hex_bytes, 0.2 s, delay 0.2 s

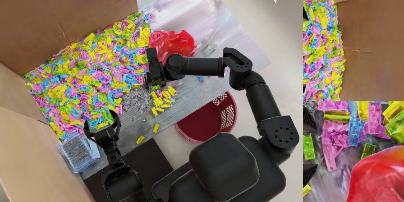R 12 1311 427, 0 100 0, 99 0 14, 56. L -226 1094 240, -40 30 87, 91 -2 42, 94. Camera 1326, -1 97 26, 100 1 0

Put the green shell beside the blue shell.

7FE8068068008038109E9800800800800800800000
